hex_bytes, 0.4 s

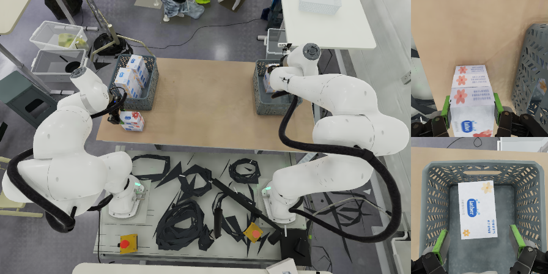R 388 902 792, -3 87 49, 100 0 6, 81. L -428 980 559, 16 99 -1, 8 0 100, 55. Camera 1069, 0 91 42, 100 0 0

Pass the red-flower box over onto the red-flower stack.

73A7F09708008008000007C37F86B37FA7FD808000
